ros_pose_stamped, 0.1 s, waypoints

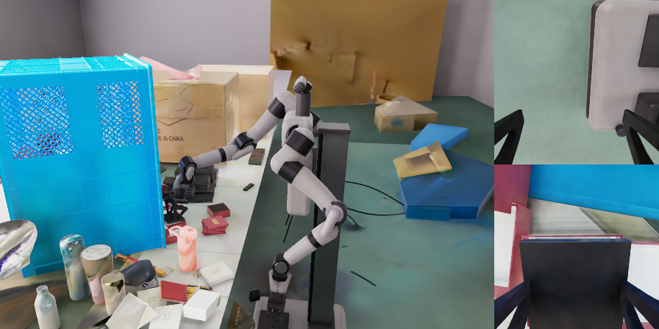R 588 45 54, 23 23 -95, 69 -72 0, 73. L 95 305 -226, 8 0 -100, 0 -100 0, 89. Base. Camera -1 1588 891, 15 -93 -34, -99 -16 0
right_pose: {position: {x: 0.5884, y: 0.0445, z: 0.0536}, orientation: {x: -0.916, y: -0.367, z: -0.151, w: 0.063}}
right_gripper: {position: 0.0731}
left_pose: {position: {x: 0.0951, y: 0.3053, z: -0.2260}, orientation: {x: 0.999, y: 0.002, z: 0.038, w: 0.001}}
left_gripper: {position: 0.0890}
base: {forward: 0.0000, left: 0.0000, turn_left: 0.000}

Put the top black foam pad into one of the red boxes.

right_pose: {position: {x: 0.5874, y: 0.0457, z: 0.0542}, orientation: {x: -0.917, y: -0.366, z: -0.147, w: 0.064}}
right_gripper: {position: 0.0683}
left_pose: {position: {x: 0.0947, y: 0.3052, z: -0.2261}, orientation: {x: 0.999, y: -0.001, z: 0.044, w: -0.001}}
